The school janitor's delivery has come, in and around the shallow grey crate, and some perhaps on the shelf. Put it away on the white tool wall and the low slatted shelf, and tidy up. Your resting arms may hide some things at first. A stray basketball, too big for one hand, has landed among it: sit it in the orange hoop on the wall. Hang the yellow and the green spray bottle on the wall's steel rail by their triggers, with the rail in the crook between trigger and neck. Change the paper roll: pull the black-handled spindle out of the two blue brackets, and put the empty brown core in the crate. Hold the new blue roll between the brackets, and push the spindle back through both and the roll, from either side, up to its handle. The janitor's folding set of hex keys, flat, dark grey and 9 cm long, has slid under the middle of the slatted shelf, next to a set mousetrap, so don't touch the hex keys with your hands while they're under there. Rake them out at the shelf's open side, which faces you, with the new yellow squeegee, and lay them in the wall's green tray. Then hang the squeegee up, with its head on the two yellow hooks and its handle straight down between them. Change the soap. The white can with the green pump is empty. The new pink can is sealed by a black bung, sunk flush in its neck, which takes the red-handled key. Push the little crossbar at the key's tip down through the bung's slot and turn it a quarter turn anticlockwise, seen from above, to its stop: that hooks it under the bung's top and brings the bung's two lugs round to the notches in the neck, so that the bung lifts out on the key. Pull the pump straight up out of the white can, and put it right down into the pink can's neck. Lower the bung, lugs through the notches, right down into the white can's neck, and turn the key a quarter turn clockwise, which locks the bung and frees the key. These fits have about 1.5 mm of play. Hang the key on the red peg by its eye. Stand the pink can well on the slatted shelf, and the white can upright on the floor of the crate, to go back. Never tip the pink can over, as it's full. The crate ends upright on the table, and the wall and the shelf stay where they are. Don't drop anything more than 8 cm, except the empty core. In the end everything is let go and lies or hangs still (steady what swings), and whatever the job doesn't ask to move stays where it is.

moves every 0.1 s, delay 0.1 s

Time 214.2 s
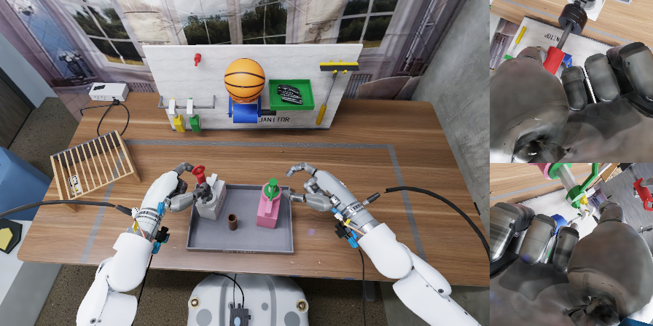C559 R524657329418552524474504403043e613636205 L468662333567563539447502585020e406655196

R490489488507502499500
R489496490508500499500
R484509490508496498505
R479517489509493498505
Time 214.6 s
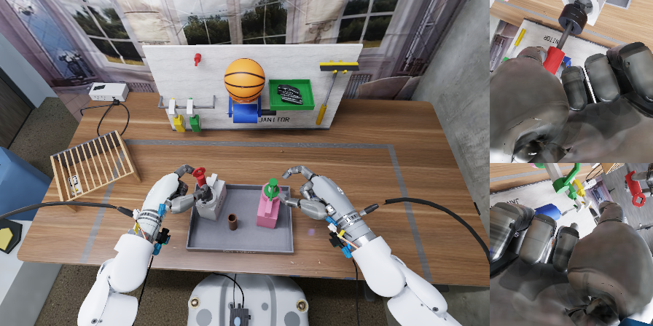C559 R519656324419551530475516404045e612637203 L468662333567563539447502585020e407655196

R470525484510488498500
R461529477511483498500
R476519486507489499500
R494506498501497501500
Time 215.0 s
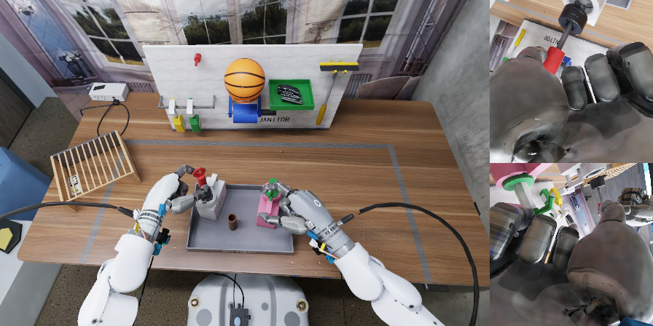C559 R507666317417551522493529405047e609641207 L468663333567563539447502585020e407655196

R501497503
R500497501
R500497501
R500498501
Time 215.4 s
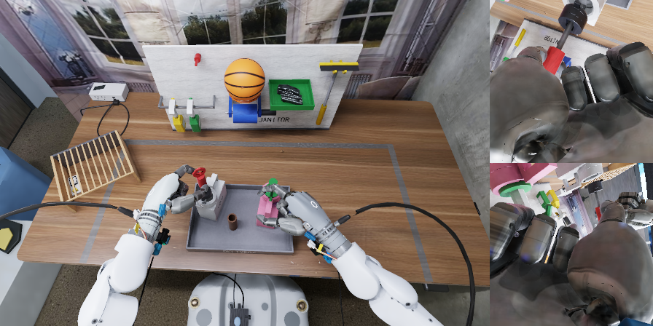C559 R507666317416550522493529405047e609642208 L468662333567563539447502585020e407655196

R500498500
hold
hold
L500503500500501500490
L500506500
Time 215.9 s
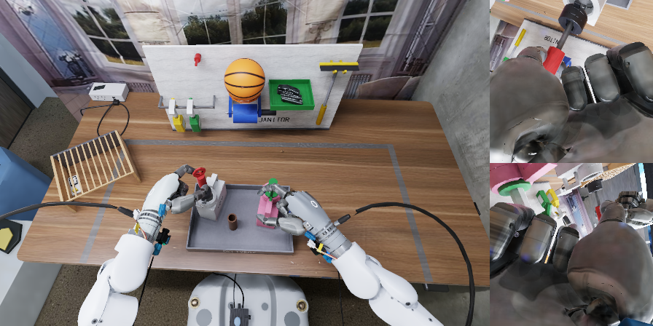C559 R507665318416550522493529405047e609642208 L469662333567563539448502586020e406655195

L498509501500501501490
L497507501
L497506501
L498507501
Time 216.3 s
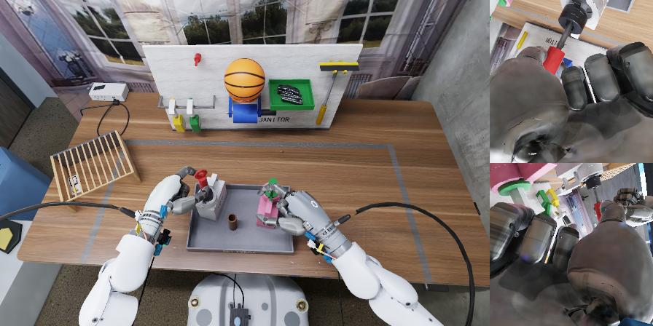C559 R507665318416550522492529405047e609642208 L469665333567563538449502586020e406655195

L498507500
L499508500
L499508500
L499507500
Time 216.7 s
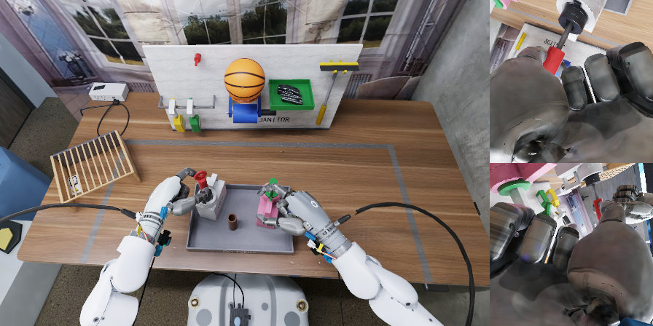C559 R507665317416550522492529405047e609642208 L468667333567563539449501586020e406655195

L500508500
L500508500
L499508500
L499507500
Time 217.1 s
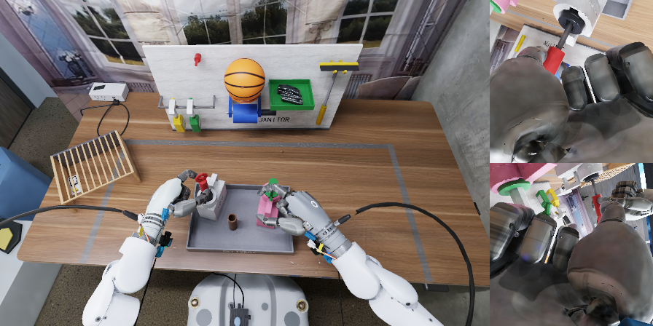C559 R507665317416550522492529405047e609642208 L469669333567563538449502586020e406655194

L499508500
L500507500
L499505500
L499502500
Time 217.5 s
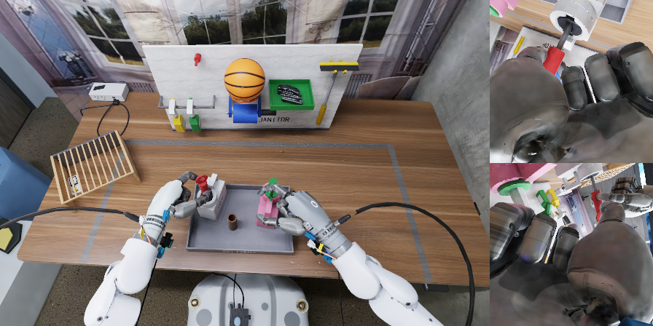C559 R507665317416550522492529405047e609642208 L468671333567563539449502586020e407655194

L499502500
L499502500
L499502500
L499502500
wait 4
L499500500500512499490
L500499500500523499490
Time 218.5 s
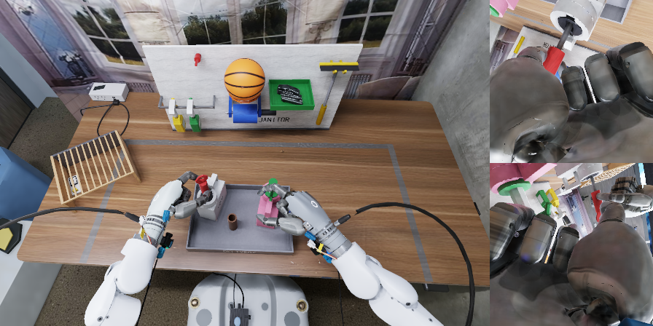C559 R507665317416550522492529405047e609642208 L470671332571561534456502590020e404654197

L493501503500526502490
L492500504500526502490
L493500504501526502490
L494500505501526501490
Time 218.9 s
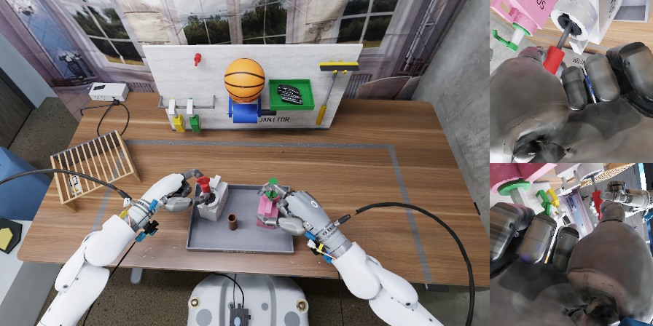C559 R507665317416550522492529405047e609642208 L469671331579562504493503600020e396649211

L497499506501526501490
L497498507501526502490
L498498507501515502490
L498498508501504501490
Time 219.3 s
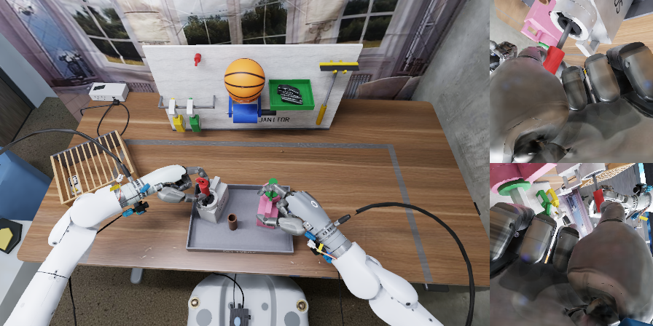C559 R507665317416550522492529405047e609642208 L469671331576562480523503597020e394646228

L501499502
hold
hold
hold
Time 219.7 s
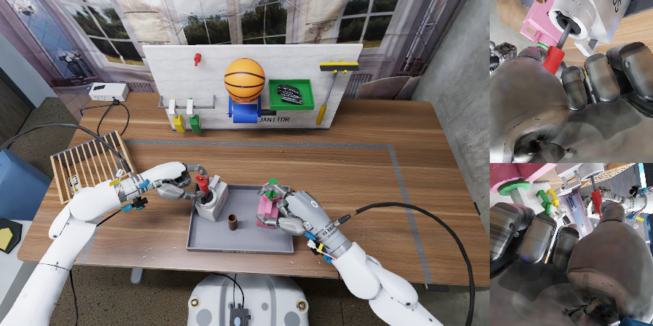C559 R507665317416550522492529405047e609642208 L468671332576562479525503597020e395646232

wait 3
L500499500501500500526
L500500500501500500526
L500500500500500500519
hold
hold
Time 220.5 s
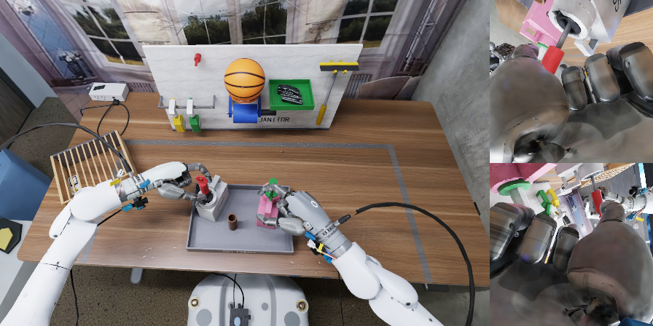C559 R507665317416550522492529405047e609642208 L469671332575562479525502597040e395646231

hold
hold
L500500500500484496500
L500500500501468491500
L501505490501464491500
